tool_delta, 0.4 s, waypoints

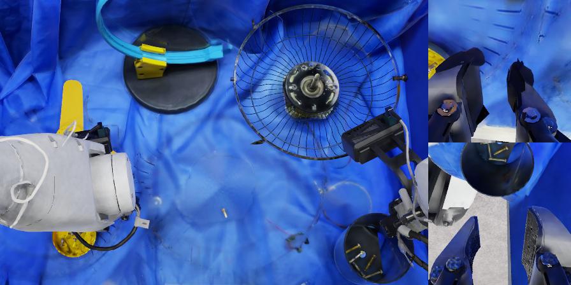R 249 768 113, 0 100 0, 89 -1 46, 35. L -167 981 154, -5 100 3, 98 5 19, 16. Camera 1022, 0 96 27, 100 0 0

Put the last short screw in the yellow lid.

R500500500500500500501 L469674493495496508501
